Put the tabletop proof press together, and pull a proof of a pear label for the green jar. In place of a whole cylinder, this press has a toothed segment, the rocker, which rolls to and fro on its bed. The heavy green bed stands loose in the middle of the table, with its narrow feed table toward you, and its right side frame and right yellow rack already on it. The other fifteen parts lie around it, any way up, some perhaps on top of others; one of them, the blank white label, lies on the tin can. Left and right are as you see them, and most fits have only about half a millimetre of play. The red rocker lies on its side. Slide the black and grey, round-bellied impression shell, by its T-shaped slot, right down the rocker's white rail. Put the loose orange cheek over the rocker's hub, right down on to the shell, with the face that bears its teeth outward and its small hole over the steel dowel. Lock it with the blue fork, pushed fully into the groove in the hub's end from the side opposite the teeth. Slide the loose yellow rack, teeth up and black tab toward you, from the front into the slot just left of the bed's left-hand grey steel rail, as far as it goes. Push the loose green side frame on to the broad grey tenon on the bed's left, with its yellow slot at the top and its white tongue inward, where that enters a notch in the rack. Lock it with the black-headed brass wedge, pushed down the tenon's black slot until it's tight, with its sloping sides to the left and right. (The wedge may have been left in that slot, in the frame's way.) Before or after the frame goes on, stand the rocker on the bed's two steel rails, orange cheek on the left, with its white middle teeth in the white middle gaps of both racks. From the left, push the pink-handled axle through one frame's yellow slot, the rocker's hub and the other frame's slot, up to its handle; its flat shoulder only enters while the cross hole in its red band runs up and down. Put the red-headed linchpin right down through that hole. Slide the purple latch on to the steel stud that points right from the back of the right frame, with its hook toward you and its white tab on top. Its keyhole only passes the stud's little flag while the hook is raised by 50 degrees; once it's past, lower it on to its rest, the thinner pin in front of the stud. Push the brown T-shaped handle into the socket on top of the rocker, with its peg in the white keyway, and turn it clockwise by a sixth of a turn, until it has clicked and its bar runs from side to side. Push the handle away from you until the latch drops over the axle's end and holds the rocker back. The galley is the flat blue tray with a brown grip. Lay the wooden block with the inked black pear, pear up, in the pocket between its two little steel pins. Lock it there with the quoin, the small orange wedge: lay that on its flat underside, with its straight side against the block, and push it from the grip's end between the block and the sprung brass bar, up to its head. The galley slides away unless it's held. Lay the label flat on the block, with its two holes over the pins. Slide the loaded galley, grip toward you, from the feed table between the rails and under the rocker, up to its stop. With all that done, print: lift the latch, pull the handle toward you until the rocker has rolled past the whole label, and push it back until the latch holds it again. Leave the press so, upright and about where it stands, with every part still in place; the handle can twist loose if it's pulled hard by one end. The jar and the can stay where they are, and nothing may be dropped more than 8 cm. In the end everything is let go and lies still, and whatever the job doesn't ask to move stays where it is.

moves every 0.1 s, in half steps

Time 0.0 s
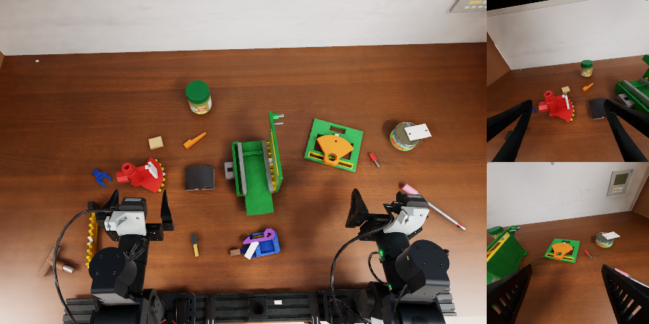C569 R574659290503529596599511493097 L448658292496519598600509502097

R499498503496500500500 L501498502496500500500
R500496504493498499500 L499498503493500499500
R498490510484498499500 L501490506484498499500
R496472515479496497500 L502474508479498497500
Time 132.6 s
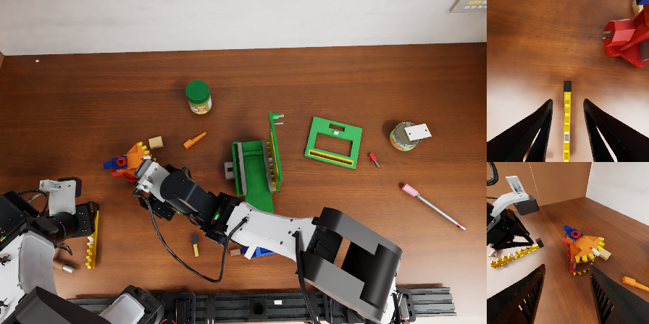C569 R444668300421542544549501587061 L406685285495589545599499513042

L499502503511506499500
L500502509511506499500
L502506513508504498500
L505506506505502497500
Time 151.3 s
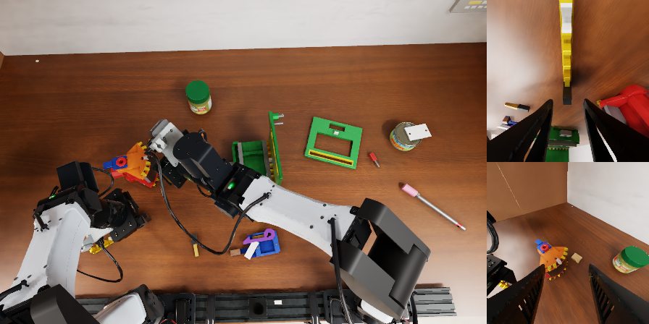C569 R454655317427542554560501580061 L436688286521597514445500583042

L504518500
L504518500
L504520500
L506520499
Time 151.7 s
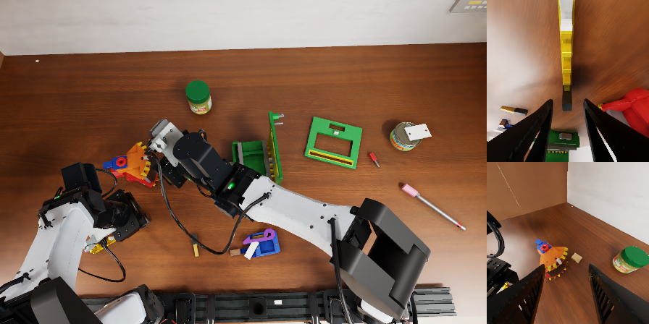C569 R454655317427542554560501580061 L436690286521597514445500583042

L506514499
L504508498
L502504499
L502504499
L502504499
L502504499
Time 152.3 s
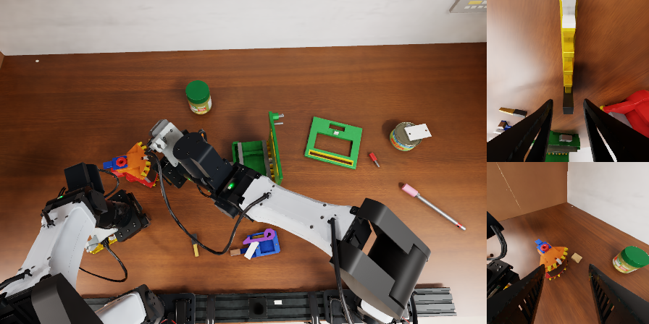C569 R454655317427542554560501580061 L436691286522597514445501583042

hold
hold
hold
hold
L500500500501500502460
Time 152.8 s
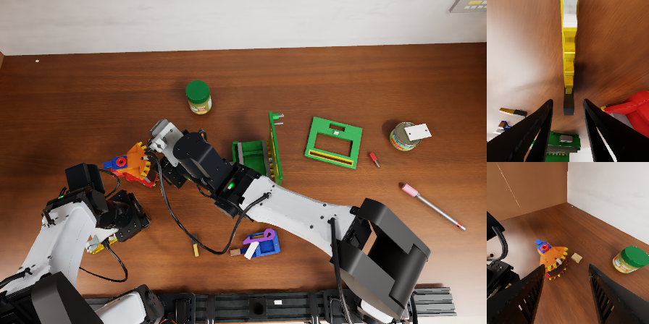C569 R454655317427542554560501580061 L437692286522597513445501583028

L500500500501500502460
L498500501501500502485
L500500500500500500488
L500500500500500500488
L500500500500502500488
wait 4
R511500504500502500500 L498494501503500501490
R522500509500504500500 L499488503
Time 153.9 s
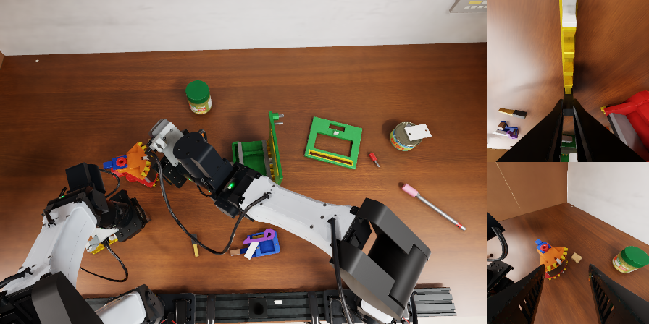C569 R454655317428542555561501580061 L437692286522597514445501583013

R548500522500510500500 L499474503508502503490
R571500528500516500500 L501460506512504506490
R582484534502518504500 L506452504514510507490
R583464536505520506500 L512452503514516507490
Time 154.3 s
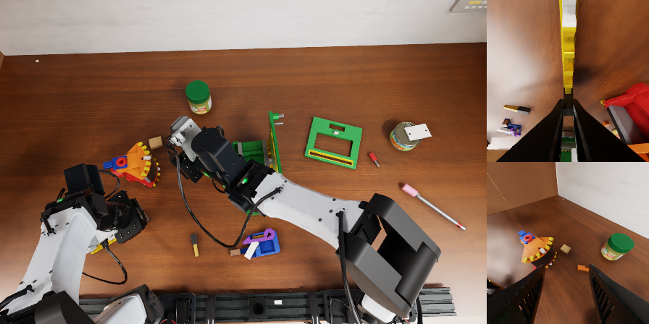C569 R465660322433546559566501575061 L438688285520597516447497585013

R577460532506518508500 L513456505513518505490
R577468532505520506500 L519462502511524504490
R582474532504520505500 L525466501511530504490
R579476531504520505500 L526468503511532504490
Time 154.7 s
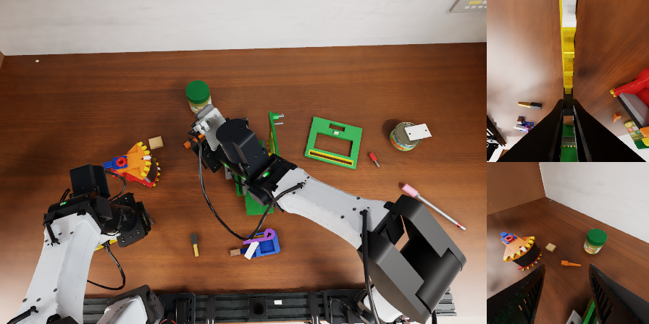C569 R477658328439545565573500568061 L443685283521597514458496591013

R580474533504520505500 L528468502511534504490
R580472533504520505500 L532470498508536503490
R578474529504520505500 L531470501510534502490
R578476529504520505500 L531470501510534502490
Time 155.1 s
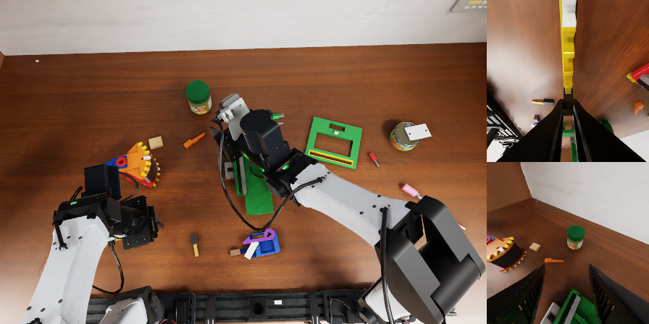C569 R490658335446545571580500560061 L449684280523597509475497597013

R581476530506520504500 L533468500509536500490
R578476529506520504500 L531470501509534500490
R578476529506520504500 L531468505512534501490
R579476531506520504500 L534466506512534501490
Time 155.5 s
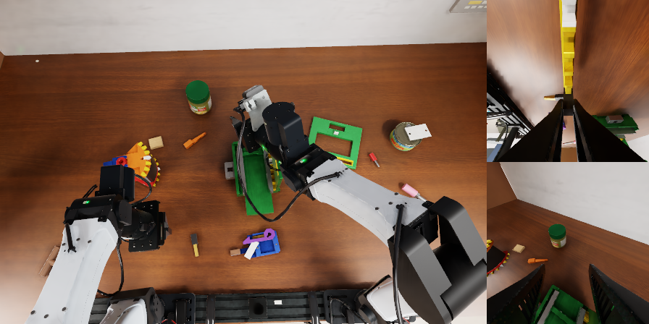C569 R503658341454545577586500551061 L456683276524597503493498600013

R578478529506520504500 L533466504511534499490
R578478529506518504500 L534466506511534499490
R577478528506518504500 L536466505513534498490
R574476525506518504500 L534466506513532498490
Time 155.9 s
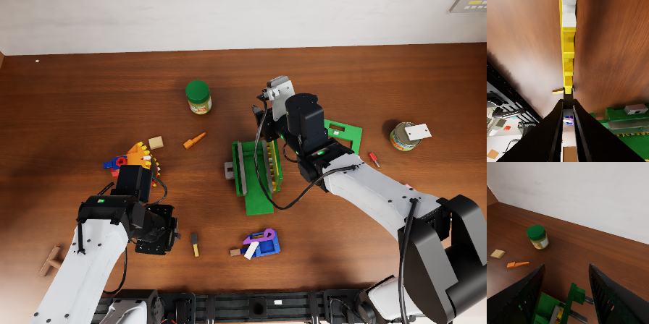C569 R516658347463545581591500541061 L462681273525597498512499599013

R574476525504516505500 L541464503511536499490
R575476527506516504500 L548462499510542498490
R561476522505514502500 L554466497510546498490
R542478513505510502500 L553470495509548496490
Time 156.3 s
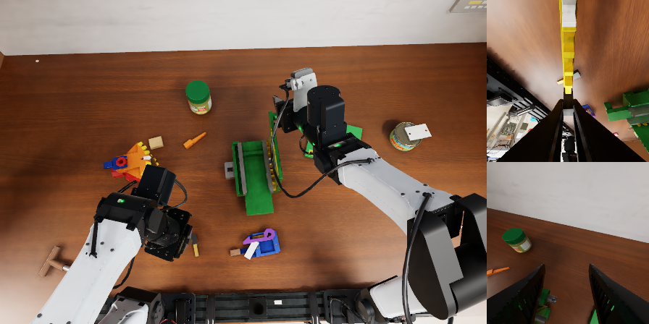C569 R529658352472545585595500532061 L470679269523597493535499594013

R518478505505504502500 L555474494507548497490
R507476501505500502500 L557478493505548497490
R502476499 L558484492505548497490
R499476498 L557486491503546496490
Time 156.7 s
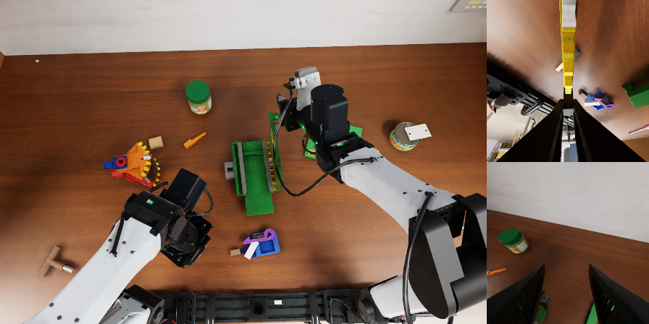C569 R530658353473544585595500530061 L479679263520597485560500580013

R499478498 L558486492505546496490
R499476498505500502500 L559486494505548496490
R499478498 L561486493506548495490
R499480498 L564486494506548493490
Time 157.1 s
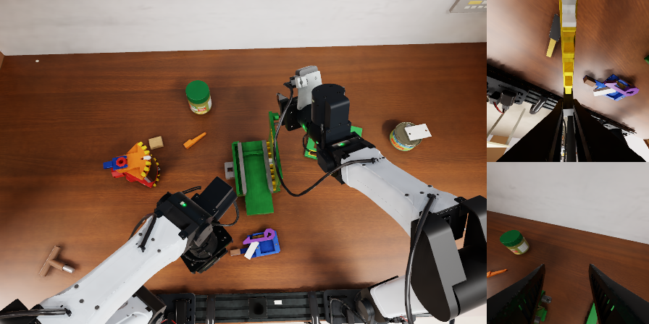C569 R530656353473543586595500530061 L488680258514597478579502561013

R499488498 L565488493506548493490
R499496498 L568488494506548493490
L568488494504548494490
L563488497503544492490
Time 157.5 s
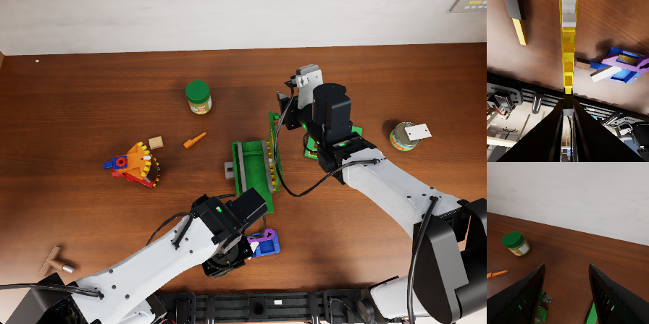C569 R530655353472542586595500530061 L496681253507596474592503538013

L550488503505534491490
L545490505505530491490
L545490510505526491490
L544492513503524492490
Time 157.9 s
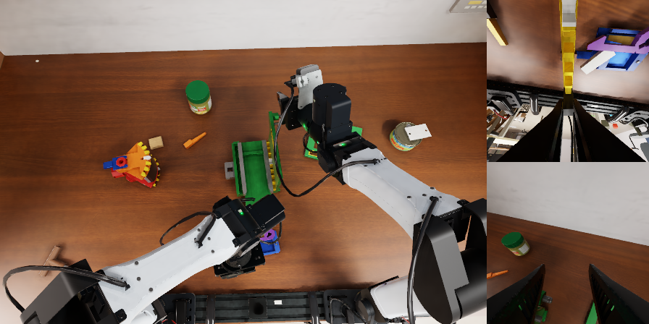C569 R530655353472542586595500530061 L501682251503596472597504523013

L535490514505518491490
L530490517505514491490
L529492519505512491490
L529496524506512493490
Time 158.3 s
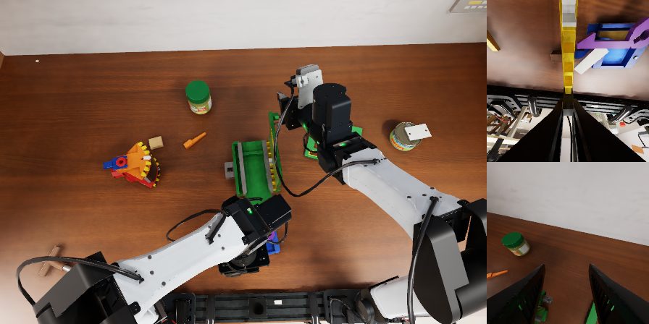C569 R530655353472542586595500530061 L503683251502596471599503517013

L525496526506510493490
L524496526506508493490
L523492525505504491490
L521488521505502491490
